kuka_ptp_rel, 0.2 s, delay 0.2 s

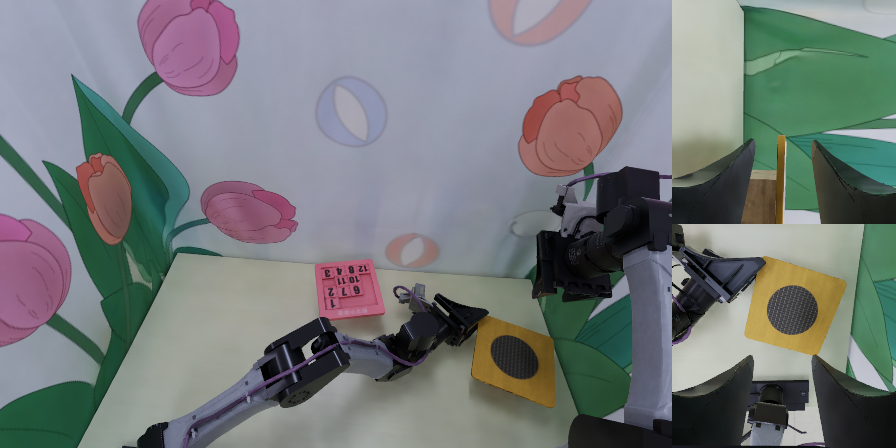R joints -12 87 110 -88 -5 -9, 272 -360 304, 44 0 -90, -4 -100 -1, 49. L joints -61 155 106 50 -12 -90, 345 -314 85, 66 -75 0, 0 0 100, 47. Camera -103 -6 815, 70 5 -71, 8 -100 1

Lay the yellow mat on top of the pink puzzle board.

R: GRIP(49.7)
L: PTP_REL {A1 0.07, A2 0.06, A3 0.19, A4 -0.11, A5 0.07, A6 0.00}
L: GRIP(4.2)
